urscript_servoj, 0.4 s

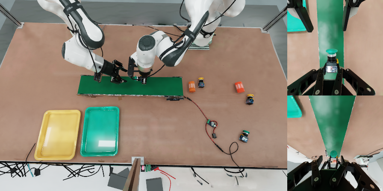R joints 14 12 21 -125 66 145 70, 469 -88 219, -1 69 -72, -100 -1 0, 71. L joints -38 30 -9 -94 3 124 44, 465 27 173, -3 -3 -100, -100 3 3, 39. Camera 833 27 927, -32 0 -95, -2 100 0
servoj([0.2399, 0.2089, 0.3750, -2.1762, 1.1451, 2.5351, 1.2224]) # right
rq_move(50) # right
servoj([-0.6631, 0.5225, -0.1605, -1.6445, 0.0460, 2.1696, 0.7643]) # left
rq_move(143) # left

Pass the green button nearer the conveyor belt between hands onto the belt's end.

servoj([0.2481, 0.2332, 0.3825, -2.1513, 1.1706, 2.5554, 1.2166]) # right
rq_move(51) # right
servoj([-0.6871, 0.5338, -0.1438, -1.6010, 0.0890, 2.1355, 0.7197]) # left
rq_move(255) # left
